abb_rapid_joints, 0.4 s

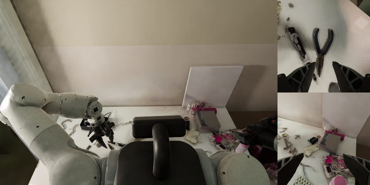R joints -145 -61 169 -130 36 44 62, 252 -405 245, 76 30 -58, 38 -93 1, 80. L joints 149 43 -115 -103 -23 -18 -48, 320 219 51, -23 -23 -94, -70 71 -1, 34. Camera -191 43 876, 75 1 -67, -1 -100 -1
T_ROB_R: MoveAbsJ [-145.1,-60.8,168.7,-130.3,36.3,43.8,62.2], vmax, fine, tool0;
T_ROB_R: g_MoveTo 79.6;
T_ROB_L: MoveAbsJ [149.3,42.9,-114.8,-102.6,-23.5,-18.4,-47.9], vmax, fine, tool0;
T_ROB_L: g_MoveTo 33.9;

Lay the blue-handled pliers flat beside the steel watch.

T_ROB_L: MoveAbsJ [150.7,45.7,-116.0,-101.7,-22.7,-19.3,-48.2], vmax, fine, tool0;
T_ROB_L: g_MoveTo 33.6;
